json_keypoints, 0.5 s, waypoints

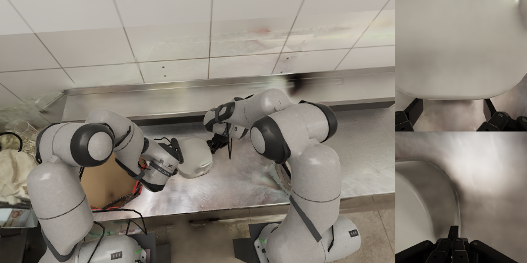R 449 -105 45, -28 32 -90, 17 -91 -38, 1. L 405 104 31, 7 -27 -96, -97 -23 -1, 85. Camera 28 1 1213, 42 -3 -91, -8 -100 -1
{"right": {"points": [482.3, -143.9, 153.1, 447.1, -95.7, 48.5, 450.5, -114.4, 40.7]}, "left": {"points": [396.1, 136.1, 145.9, 353.8, 92.1, 30.0, 455.9, 116.5, 31.0]}}

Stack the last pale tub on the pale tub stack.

{"right": {"points": [468.7, -108.0, 155.2, 437.3, -60.1, 49.2, 440.7, -78.5, 41.9]}, "left": {"points": [398.5, 104.5, 150.3, 355.6, 64.6, 33.1, 457.7, 89.9, 34.3]}}
